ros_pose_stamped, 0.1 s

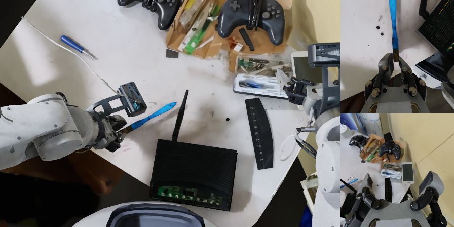R 461 -240 215, 83 12 -55, 14 -99 0, 126. L 332 132 36, 17 -38 -91, -82 -57 8, 12. Camera 164 1 986, 23 2 -97, 10 -99 0
right_pose: {position: {x: 0.4615, y: -0.2396, z: 0.2145}, orientation: {x: -0.878, y: -0.064, z: -0.473, w: 0.033}}
right_gripper: {position: 0.1262}
left_pose: {position: {x: 0.3325, y: 0.1319, z: 0.0359}, orientation: {x: 0.870, y: -0.445, z: 0.168, w: 0.133}}
left_gripper: {position: 0.0116}

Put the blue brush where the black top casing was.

left_pose: {position: {x: 0.3323, y: 0.1562, z: 0.0311}, orientation: {x: 0.853, y: -0.475, z: 0.163, w: 0.139}}
left_gripper: {position: 0.0000}
